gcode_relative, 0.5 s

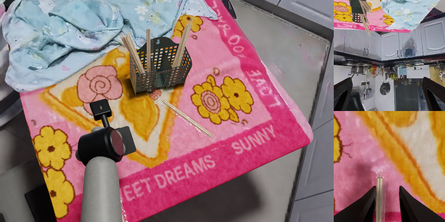R 317 -48 81, 3 33 -94, 99 -15 -2, 29. L 274 258 450, 78 3 -62, -2 100 1, 89. Camera 226 -291 788, 35 32 -88, 84 -52 15

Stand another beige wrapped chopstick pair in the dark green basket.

T1 G91 G1 X-14.9 Y-10.7 Z-18.3 A-6.2 B0.8 C-1.4 S30.2
T2 G91 G1 X0.0 Y0.0 Z0.0 A0.0 B0.0 C0.0 S89.1
